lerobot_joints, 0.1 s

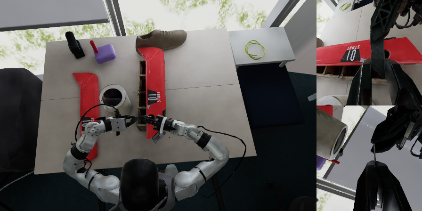R joints -61 -67 49 -21 -33 -19 -2, 285 17 242, 35 94 -5, -41 20 89, 2. L joints -57 70 -15 -24 -46 38 -54, 281 57 237, 30 -84 -45, -91 -10 -40, 16. Camera 47 -48 1059, 34 -1 -94, -5 -100 -1
{"right_j1.pos": -61.0, "right_j2.pos": -67.5, "right_j3.pos": 48.5, "right_j4.pos": -20.7, "right_j5.pos": -32.7, "right_j6.pos": -19.3, "right_j7.pos": -1.8, "right_grip.pos": 2, "left_j1.pos": -57.0, "left_j2.pos": 70.4, "left_j3.pos": -14.8, "left_j4.pos": -24.3, "left_j5.pos": -45.7, "left_j6.pos": 37.6, "left_j7.pos": -54.2, "left_grip.pos": 20}

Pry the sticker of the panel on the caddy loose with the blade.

{"right_j1.pos": -61.0, "right_j2.pos": -67.3, "right_j3.pos": 48.6, "right_j4.pos": -20.6, "right_j5.pos": -32.8, "right_j6.pos": -19.3, "right_j7.pos": -1.6, "right_grip.pos": 0, "left_j1.pos": -57.0, "left_j2.pos": 70.4, "left_j3.pos": -14.8, "left_j4.pos": -24.3, "left_j5.pos": -45.7, "left_j6.pos": 37.6, "left_j7.pos": -54.3, "left_grip.pos": 35}
